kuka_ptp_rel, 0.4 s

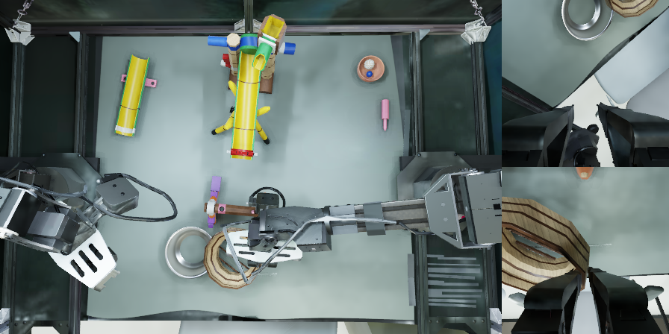R joints 6 20 3 29 63 90, -156 -26 93, -44 4 -90, -8 -100 0, 4. L joints -5 -27 20 -25 88 -57, -116 245 281, -42 -10 -90, -58 -74 35, 21. Camera 3 -2 854, 7 0 -100, 0 -100 0

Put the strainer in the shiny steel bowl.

R: PTP_REL {A1 0.04, A2 0.76, A3 0.71, A4 0.38, A5 -1.34, A6 -0.70}
R: GRIP(0.0)
L: GRIP(20.8)
